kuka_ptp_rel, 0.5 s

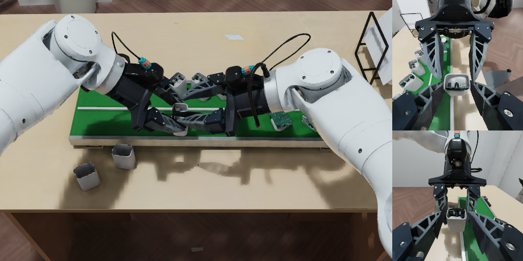R joints -32 -71 27 -44 39 -4 65, 534 59 173, 3 94 -34, 100 -3 -1, 42. L joints 18 -61 -7 -48 -36 1 -69, 534 69 142, -3 -72 -70, -100 4 -1, 42. Camera 3 -3 869, 57 4 -82, 4 -100 -2

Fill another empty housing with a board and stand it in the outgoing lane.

R: PTP_REL {A1 0.20, A2 -0.05, A3 -0.09, A4 -0.13, A5 -0.11, A6 0.25, A7 -0.02}
R: GRIP(20.4)
L: GRIP(0.0)
